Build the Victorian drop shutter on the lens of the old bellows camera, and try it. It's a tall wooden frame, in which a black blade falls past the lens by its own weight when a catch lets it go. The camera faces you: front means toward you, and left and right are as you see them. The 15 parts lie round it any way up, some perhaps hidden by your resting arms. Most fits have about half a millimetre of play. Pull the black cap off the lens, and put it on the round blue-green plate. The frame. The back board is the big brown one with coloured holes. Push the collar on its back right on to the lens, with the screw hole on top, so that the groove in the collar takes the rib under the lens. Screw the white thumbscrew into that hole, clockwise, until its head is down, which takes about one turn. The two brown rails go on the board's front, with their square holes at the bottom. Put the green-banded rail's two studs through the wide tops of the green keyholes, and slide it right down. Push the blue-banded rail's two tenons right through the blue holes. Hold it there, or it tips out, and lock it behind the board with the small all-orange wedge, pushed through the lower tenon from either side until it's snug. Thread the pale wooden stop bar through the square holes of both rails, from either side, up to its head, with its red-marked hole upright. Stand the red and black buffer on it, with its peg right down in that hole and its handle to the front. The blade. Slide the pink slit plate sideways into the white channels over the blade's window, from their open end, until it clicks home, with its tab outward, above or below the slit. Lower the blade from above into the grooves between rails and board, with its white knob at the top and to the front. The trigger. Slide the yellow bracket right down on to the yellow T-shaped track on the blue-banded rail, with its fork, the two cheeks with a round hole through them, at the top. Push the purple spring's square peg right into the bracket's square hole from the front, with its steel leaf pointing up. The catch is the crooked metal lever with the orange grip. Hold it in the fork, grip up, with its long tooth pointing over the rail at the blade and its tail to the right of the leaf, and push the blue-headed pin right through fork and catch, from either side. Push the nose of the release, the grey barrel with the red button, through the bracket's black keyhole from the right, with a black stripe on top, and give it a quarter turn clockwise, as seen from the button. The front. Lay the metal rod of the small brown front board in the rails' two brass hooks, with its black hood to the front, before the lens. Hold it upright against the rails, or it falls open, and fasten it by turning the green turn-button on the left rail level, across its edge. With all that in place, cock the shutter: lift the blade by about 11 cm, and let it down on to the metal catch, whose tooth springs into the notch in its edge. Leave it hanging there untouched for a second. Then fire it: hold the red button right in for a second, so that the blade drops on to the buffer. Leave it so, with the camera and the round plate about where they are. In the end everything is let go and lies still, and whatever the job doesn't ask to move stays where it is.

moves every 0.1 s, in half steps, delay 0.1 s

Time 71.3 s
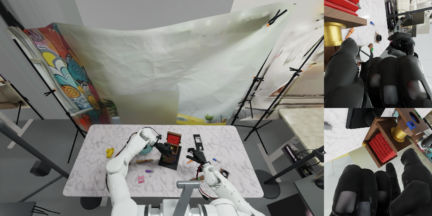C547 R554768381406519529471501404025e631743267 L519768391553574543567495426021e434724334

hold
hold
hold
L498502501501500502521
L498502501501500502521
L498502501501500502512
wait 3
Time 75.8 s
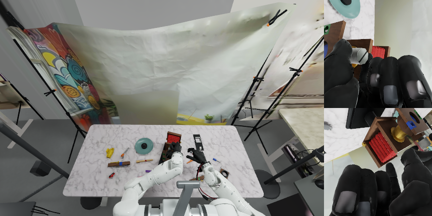C547 R554768381406519529471501404025e631743267 L518767391438575525534497594034e462759315

L504506500497464499500e582506483
L504506500498462501500e587502481
L507514495496462500500
L501510497496478500464
L501502502497494499464
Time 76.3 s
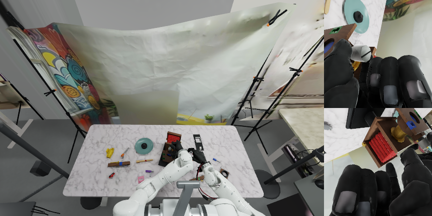C547 R554768381406519529471501404025e631743267 L519768391434575505506498600022e477758314

L498502501500498500483
L498502501500498500483
L498502501500500500483
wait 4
L500502500500514500490
L500502500500530500490
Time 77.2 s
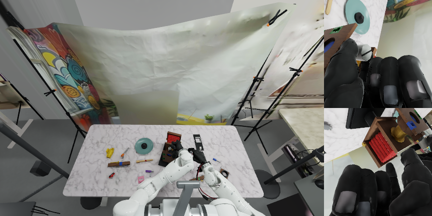C547 R554768381406519529471501404026e631743267 L519768391434575508509498600022e476759313

L500500500499538498490
L500500500501538497490e451526472
L497500499502536499490e451524472
L497502499499536498490
L498500501499536498490
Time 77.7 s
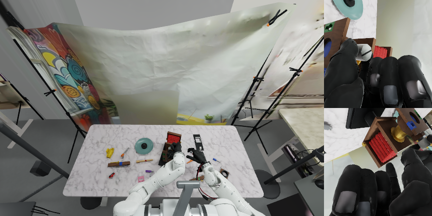C547 R554768381406519529471501404026e631743267 L519768391441575530543498590022e462763310

L498500501501536497490
L498500501502538499490
L498500501500538500490
L498500501500536500490
L498500501500536500490
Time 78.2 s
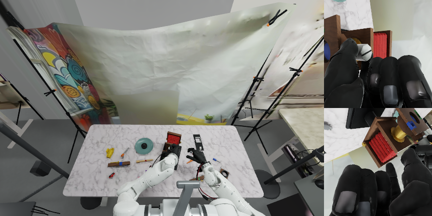C547 R554768381406519529471501404026e631743267 L519768391455575548571497570022e444759310

L498500501500536500490
L498500501500536500490e427454516
L498500501500538500490e431448516
L498500501502538499490
L499500503502536499490
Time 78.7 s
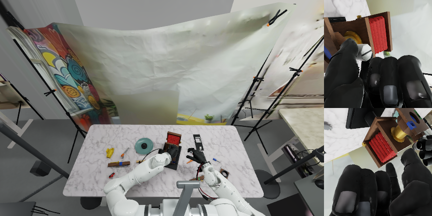C547 R554768381406519529471501404026e631743267 L519769391475575561591496542021e427749312

L499500503500536500490
L499500503500536500490
L499500503503536501490
L499500503503536501490
L499500503500536500490
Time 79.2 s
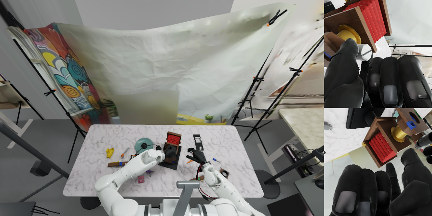C547 R554768381406519529471501404026e631743267 L519769390497574567600496509021e418739314

L499500503500536500490
L500500504500536500490
L500500504500536500490
L500500504500536500490
L500500504500536500490
